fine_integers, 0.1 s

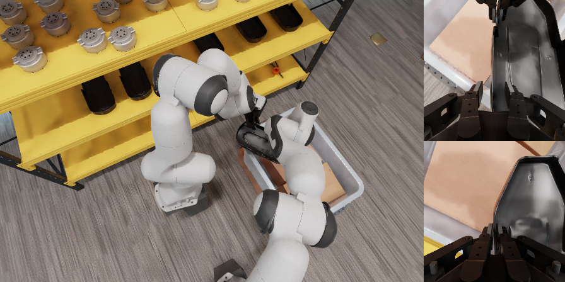R 520 251 25, -4 3 -100, -83 -55 2, 5. L 435 375 49, 24 -40 -88, -80 -60 5, 32. Camera 4 -4 1167, 16 33 -93, 90 -44 0
52023,25130,2500,-27603,14821,860,544,43476,37538,4917,25313,-12536,5912,3226

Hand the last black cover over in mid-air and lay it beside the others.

52018,25140,2509,-27602,14817,866,0,43582,37451,4928,25306,-12536,5913,20
